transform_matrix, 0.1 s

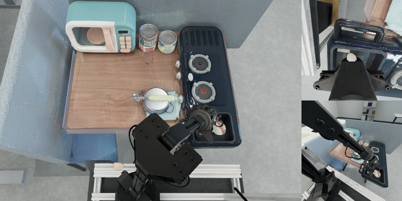R 183 -218 41, 3 -24 -97, 98 19 -1, 12. Camera -3 -3 732, 38 -5 -92, -1 -100 5
matrix: -0.192 0.981 0.035 0.183 0.952 0.195 -0.237 -0.218 -0.240 -0.012 -0.971 0.041; gripper: 0.012

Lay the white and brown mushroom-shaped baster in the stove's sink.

matrix: -0.196 0.980 0.034 0.184 0.952 0.198 -0.233 -0.216 -0.235 -0.014 -0.972 0.039; gripper: 0.008
